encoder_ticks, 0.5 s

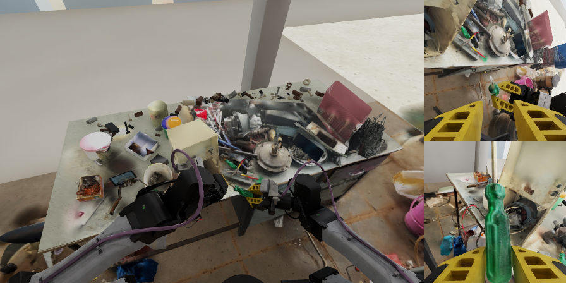R joints 18 64 36 7 -50 -29, 261 -93 220, 34 91 -24, 93 -29 21, 23. L joints -56 73 84 -45 -14 -69, 238 27 338, 65 -53 -55, 4 -70 72, 29. Camera -61 63 856, 67 -4 -74, -4 -100 2
2251,2776,2452,2124,1483,1716,23,1412,2883,2999,1537,1892,1268,29

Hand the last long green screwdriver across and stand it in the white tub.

2250,2760,2441,2167,1460,1730,9,1409,2929,3007,1558,1855,1212,30
